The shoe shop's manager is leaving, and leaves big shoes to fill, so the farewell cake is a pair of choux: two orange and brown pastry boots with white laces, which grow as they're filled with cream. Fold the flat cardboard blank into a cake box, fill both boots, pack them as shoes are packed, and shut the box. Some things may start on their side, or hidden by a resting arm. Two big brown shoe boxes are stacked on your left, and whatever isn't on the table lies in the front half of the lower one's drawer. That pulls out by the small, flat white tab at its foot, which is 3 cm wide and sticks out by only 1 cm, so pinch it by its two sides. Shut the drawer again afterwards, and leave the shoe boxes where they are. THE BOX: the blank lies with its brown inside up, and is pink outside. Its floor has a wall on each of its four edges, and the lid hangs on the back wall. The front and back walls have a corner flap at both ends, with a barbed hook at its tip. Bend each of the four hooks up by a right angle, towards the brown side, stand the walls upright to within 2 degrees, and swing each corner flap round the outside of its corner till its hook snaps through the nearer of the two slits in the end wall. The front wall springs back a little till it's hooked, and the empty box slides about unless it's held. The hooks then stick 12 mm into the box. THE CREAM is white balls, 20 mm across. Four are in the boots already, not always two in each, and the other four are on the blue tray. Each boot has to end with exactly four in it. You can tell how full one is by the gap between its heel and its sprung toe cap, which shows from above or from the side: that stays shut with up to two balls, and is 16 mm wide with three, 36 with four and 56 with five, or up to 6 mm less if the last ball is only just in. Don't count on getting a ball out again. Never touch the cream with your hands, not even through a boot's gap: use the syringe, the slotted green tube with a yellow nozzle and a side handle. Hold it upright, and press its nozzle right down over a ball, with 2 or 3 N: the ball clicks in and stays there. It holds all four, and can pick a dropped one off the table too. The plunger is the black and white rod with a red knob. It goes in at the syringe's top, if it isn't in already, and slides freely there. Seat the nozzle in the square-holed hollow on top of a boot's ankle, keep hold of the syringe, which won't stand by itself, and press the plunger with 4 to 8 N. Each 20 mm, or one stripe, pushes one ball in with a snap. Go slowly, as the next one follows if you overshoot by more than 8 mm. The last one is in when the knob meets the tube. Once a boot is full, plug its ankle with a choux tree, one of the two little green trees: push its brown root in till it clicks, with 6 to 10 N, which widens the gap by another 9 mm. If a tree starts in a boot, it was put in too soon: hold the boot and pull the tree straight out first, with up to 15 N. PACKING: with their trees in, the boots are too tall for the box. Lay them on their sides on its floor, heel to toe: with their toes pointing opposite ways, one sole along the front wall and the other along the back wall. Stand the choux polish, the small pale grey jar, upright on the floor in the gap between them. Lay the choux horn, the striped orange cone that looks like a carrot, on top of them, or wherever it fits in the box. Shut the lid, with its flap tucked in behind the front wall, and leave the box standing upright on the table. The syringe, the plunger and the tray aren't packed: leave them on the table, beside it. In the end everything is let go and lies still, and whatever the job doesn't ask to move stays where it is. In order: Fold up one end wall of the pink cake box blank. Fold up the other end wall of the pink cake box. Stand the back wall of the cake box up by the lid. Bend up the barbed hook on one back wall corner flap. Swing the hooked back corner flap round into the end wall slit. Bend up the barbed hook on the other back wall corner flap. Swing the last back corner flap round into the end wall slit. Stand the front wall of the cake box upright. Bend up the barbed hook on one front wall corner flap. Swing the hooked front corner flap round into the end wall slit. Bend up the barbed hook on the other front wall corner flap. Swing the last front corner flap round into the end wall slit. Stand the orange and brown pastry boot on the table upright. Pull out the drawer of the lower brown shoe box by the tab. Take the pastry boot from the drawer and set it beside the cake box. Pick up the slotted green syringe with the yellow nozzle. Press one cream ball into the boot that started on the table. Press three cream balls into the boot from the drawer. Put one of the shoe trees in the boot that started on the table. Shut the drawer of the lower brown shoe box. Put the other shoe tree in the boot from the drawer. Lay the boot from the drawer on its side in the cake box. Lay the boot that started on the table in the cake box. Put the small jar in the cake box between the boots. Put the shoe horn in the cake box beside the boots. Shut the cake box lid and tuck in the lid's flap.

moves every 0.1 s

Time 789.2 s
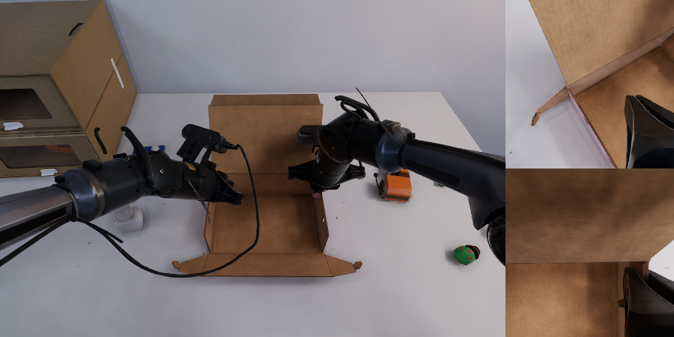C550 R534631350496595532600503501005 L493619346543575551583490445000

L469478515497478497500
L469483515496478498500
L469487515495478498500
L469494515494479499500
L470499514493479499500
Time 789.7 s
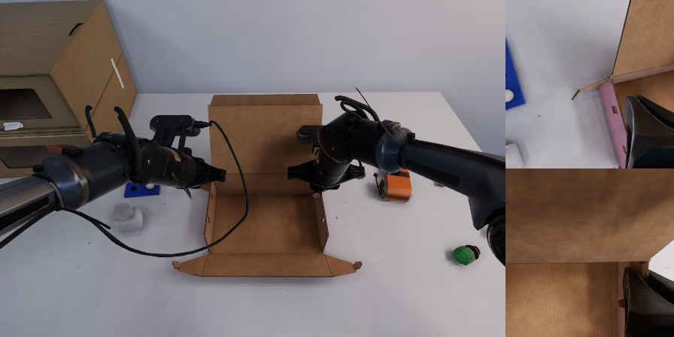C550 R534631350496595532600503501005 L481617352528579554595485473000

L471506514491480500500
L471513513489480501500
L480509510493487501500
L481508510494488501500
L482506510494488501500
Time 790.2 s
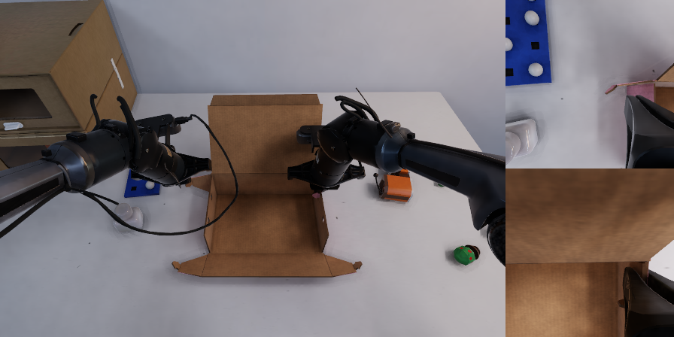C550 R534631350496595532600503501005 L470623356515586548599484498000

L482507510494488500500
L487504508496491500500
L488502508497493501500
L489501508498494501500
L490501508498494501500
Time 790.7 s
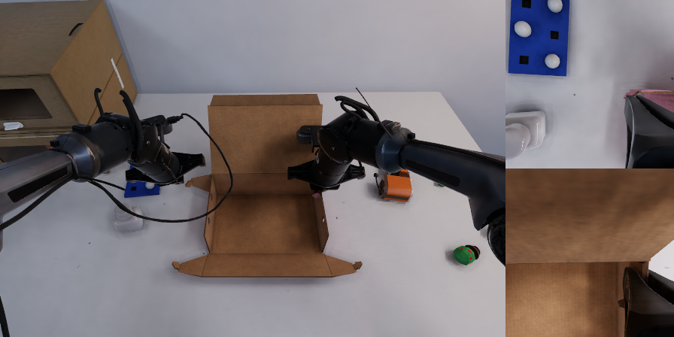C550 R534631350496595532600503501005 L465626358510590543598484511000

L490502507498494501500
L490502507498494501500
L490501508498495501500
L491501508498495500500
L493499507499497500500
